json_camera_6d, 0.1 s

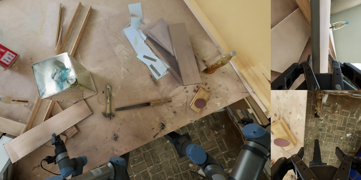R 737 260 794, 1 18 98, 51 84 -16, 88. L -647 375 944, -60 -62 50, -5 -59 -80, 53. Camera 1083, 0 -18 -98
{"right": {"position": [0.737, 0.260, 0.794], "rotation": [0.859, -0.505, 0.083, 0.512, 0.845, -0.156], "gripper": 0.088}, "left": {"position": [-0.647, 0.375, 0.944], "rotation": [-0.796, 0.512, -0.323, -0.054, -0.592, -0.804], "gripper": 0.053}}

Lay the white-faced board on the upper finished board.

{"right": {"position": [0.737, 0.260, 0.794], "rotation": [0.859, -0.505, 0.085, 0.512, 0.844, -0.157], "gripper": 0.088}, "left": {"position": [-0.658, 0.363, 0.954], "rotation": [-0.797, 0.511, -0.321, -0.056, -0.592, -0.804], "gripper": 0.053}}
